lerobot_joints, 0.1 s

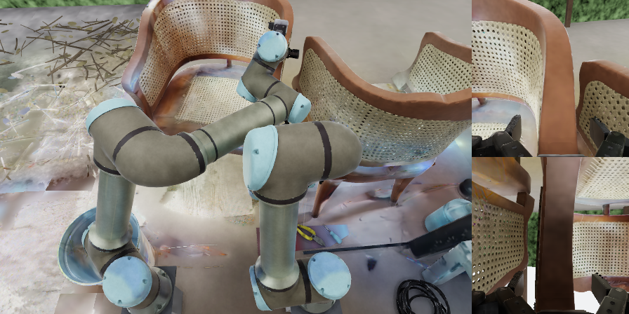R joints 96 -67 136 -244 -109 2, 560 -164 277, 97 -22 -9, 22 98 0, 80. L joints 40 -62 72 -150 -64 159, 730 -203 390, 77 -24 -59, -29 -96 1, 80. Camera -138 -31 992, 56 0 -83, -2 -100 -2
{"right_j1.pos": 95.7, "right_j2.pos": -66.9, "right_j3.pos": 135.7, "right_j4.pos": -244.0, "right_j5.pos": -108.9, "right_j6.pos": 2.2, "right_grip.pos": 91, "left_j1.pos": 40.3, "left_j2.pos": -61.7, "left_j3.pos": 72.4, "left_j4.pos": -149.9, "left_j5.pos": -64.1, "left_j6.pos": 159.4, "left_grip.pos": 91}

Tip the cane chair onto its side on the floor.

{"right_j1.pos": 96.7, "right_j2.pos": -65.1, "right_j3.pos": 135.9, "right_j4.pos": -251.4, "right_j5.pos": -110.5, "right_j6.pos": 0.6, "right_grip.pos": 91, "left_j1.pos": 39.7, "left_j2.pos": -63.3, "left_j3.pos": 75.0, "left_j4.pos": -150.2, "left_j5.pos": -64.0, "left_j6.pos": 159.3, "left_grip.pos": 91}
